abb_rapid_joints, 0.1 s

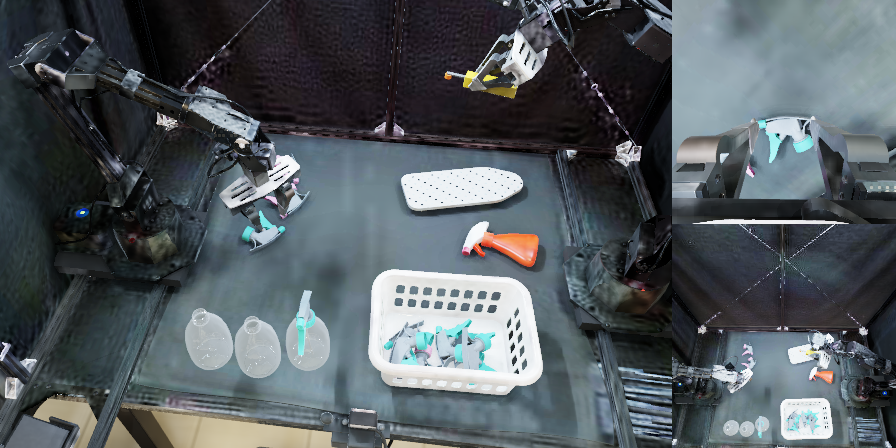R joints -18 -25 2 0 69 1, 102 -130 408, 20 65 -74, -95 31 0, 19. L joints 0 -17 41 7 63 -139, 15 215 125, 10 -6 -99, -70 71 -11, 43. Camera -669 -1 900, 66 9 -75, 13 -99 0
T_ROB_R: MoveAbsJ [-17.6,-25.0,2.0,-0.1,69.3,1.0], vmax, fine, tool0;
T_ROB_R: g_MoveTo 19.3;
T_ROB_L: MoveAbsJ [-0.2,-17.2,41.4,6.6,62.5,-139.0], vmax, fine, tool0;
T_ROB_L: g_MoveTo 43.0;

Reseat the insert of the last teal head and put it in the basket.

T_ROB_R: g_MoveTo 0.0;
T_ROB_L: MoveAbsJ [7.6,-15.8,47.6,6.4,62.8,-152.5], vmax, fine, tool0;
T_ROB_L: g_MoveTo 44.3;
